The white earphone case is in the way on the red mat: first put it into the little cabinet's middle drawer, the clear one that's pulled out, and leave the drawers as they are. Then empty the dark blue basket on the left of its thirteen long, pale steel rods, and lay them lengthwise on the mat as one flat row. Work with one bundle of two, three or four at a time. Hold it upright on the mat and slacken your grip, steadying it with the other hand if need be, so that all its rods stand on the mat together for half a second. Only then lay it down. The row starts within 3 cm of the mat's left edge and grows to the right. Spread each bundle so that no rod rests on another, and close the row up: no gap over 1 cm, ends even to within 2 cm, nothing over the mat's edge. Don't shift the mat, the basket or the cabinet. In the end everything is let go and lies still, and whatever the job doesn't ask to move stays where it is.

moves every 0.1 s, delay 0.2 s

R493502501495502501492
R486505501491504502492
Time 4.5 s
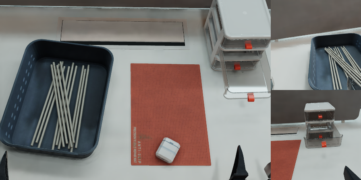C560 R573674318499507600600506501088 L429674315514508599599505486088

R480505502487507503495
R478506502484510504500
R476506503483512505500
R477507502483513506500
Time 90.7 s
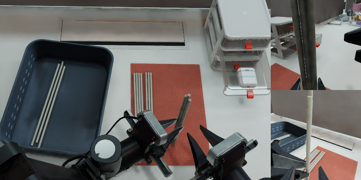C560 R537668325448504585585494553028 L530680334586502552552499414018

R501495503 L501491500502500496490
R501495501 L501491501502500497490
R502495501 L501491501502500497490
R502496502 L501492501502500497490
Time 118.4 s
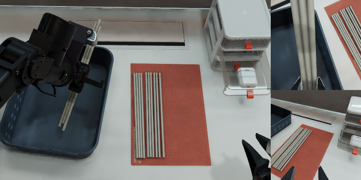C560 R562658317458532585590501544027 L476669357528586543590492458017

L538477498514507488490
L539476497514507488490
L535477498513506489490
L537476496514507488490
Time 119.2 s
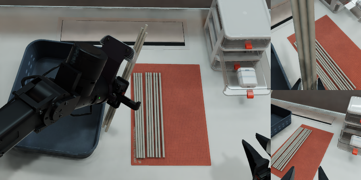C560 R562658317458532585590501544027 L501665351551567554579488440017

L532475495514507488490
L535473493514508487490
L538473492516509486490
L530476495513507488490
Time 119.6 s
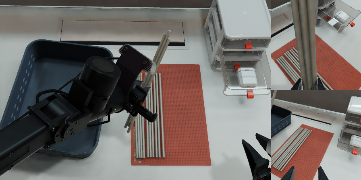C560 R562658317458532585590501544027 L512663348563555555572488431017

L533478493514508488490
L536479491515509486490
L529480494513507488490
R491504503505499502500 L531479490514509487490
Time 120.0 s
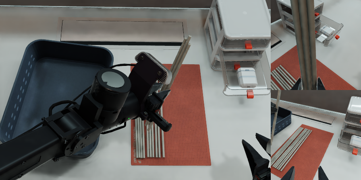C560 R562658317458532585590501544027 L522661345572541555564490424017

R483509505510498503500 L535477489516510486490
R488506505508500502500 L526479493513507488490
R485505508512500503500 L521490490513507487490
R476509510517499504500 L519499489515507483490
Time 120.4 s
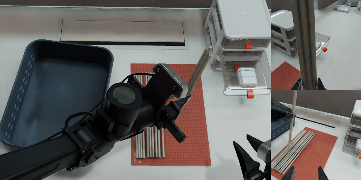C560 R557661318455527585589500546027 L533661342581527552555494417017

R482508508513499504500 L515498493512505486490
R489498511512502503500 L506501493510503488490
R490497512510501503500 L499499495510501487490
R488501511508500503500 L496505496509501487490
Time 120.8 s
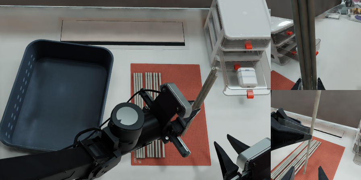C560 R550665320452513587587496549027 L538668339586514548549497413017

R491498509508501502500 L497505497507501489490
R495495505506501502500 L499491498506501490490
R497496507504502501500 L500488500506501492490
R497498509 L501491500505501493490
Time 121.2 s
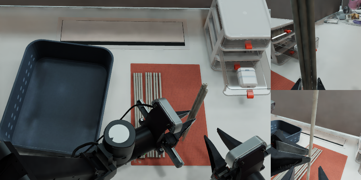C560 R545667323451505587587494549027 L537676337587506548548498412017

R497498509 L501496499504501494490
R498495507 L501495499503500495490
R498494507 L501491499504500495490
R498496506 L501490500504500494490
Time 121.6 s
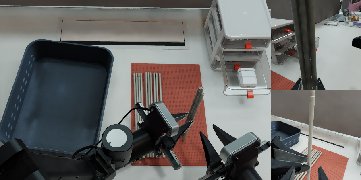C560 R544667326452505587587494549027 L536679337588503548548498412017

R498496506 L501492500504500494490
R498496506 L501493500503500495490
R499496505 L501493500503501496490
R501496502 L501493500502501497490
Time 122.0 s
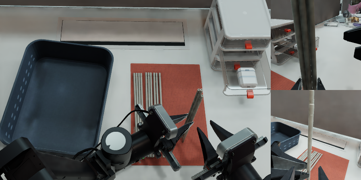C560 R542667328452504587587494548027 L536680337588500548548499412017

R501497501 L501493500502501497490
R501497501 L501493500502500497490
R501498501 L502493499502500497490
R502498500 L501493500
